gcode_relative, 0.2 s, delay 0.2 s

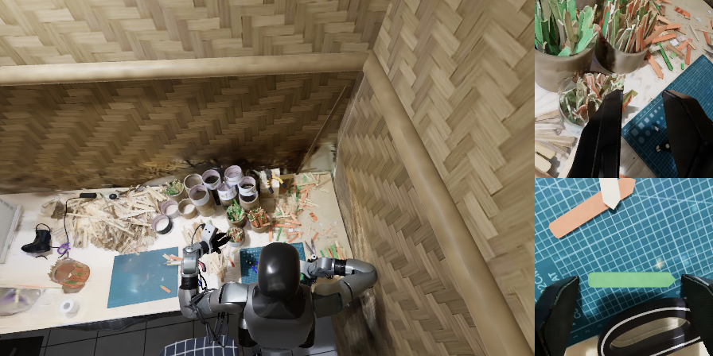R 151 -112 15, 7 25 -97, 96 -27 0, 65. L 244 221 173, 62 -62 -48, -56 -78 29, 25. Camera -120 36 1208, 54 3 -84, 7 -100 1

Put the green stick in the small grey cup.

T1 G91 G1 X0.2 Y0.0 Z-0.7 A-0.2 B-0.3 C0.0 S64.3
T2 G91 G1 X0.0 Y0.0 Z0.0 A0.0 B0.0 C0.0 S25.5
